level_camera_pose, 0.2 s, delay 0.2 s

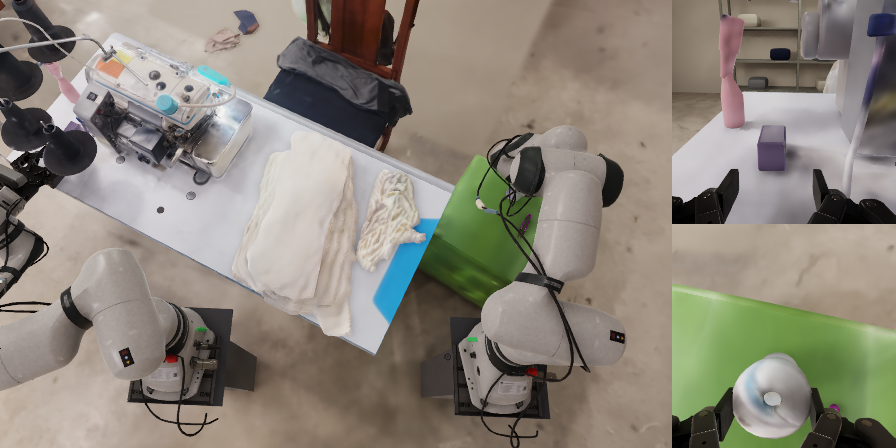R 648 1546 720, 7 98 17, 92 -1 -39, 63. L -798 1257 682, 43 21 88, 90 -1 -43, 66. Camera 1289, 0 94 35, 100 0 0
R662886430507598517592499461063 L301814421543521588590499457066

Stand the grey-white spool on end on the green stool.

R662887429507598516592500461023 L301814421542521588590499457066
